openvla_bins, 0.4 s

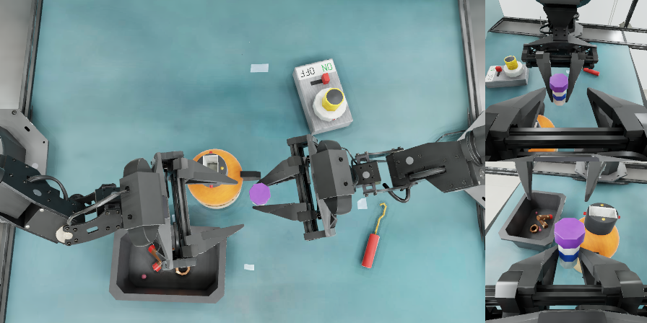R 29 54 653, -92 22 33, -16 -97 19, 23. L -18 60 586, 93 -6 35, 15 97 -22, 56. Camera 781, 2 -20 -98

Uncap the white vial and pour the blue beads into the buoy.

128 128 128 128 128 127 0 140 125 138 128 131 129 214
